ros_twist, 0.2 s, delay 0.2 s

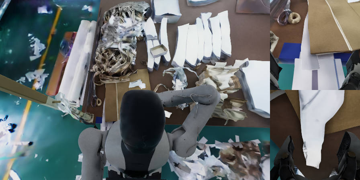R 254 -114 46, 1 6 -100, 98 -21 0, 86. L 99 264 71, 99 0 -17, 0 -100 1, 121. Camera 22 9 1166, 33 2 -94, 3 -100 -1

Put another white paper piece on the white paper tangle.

right_twist: {linear: {x: -0.003, y: 0.002, z: -0.025}, angular: {x: -0.03, y: 0.01, z: 0.03}}
right_gripper: {position: 0.086}
left_twist: {linear: {x: 0.000, y: 0.000, z: 0.000}, angular: {x: 0.00, y: 0.00, z: 0.00}}
left_gripper: {position: 0.121}
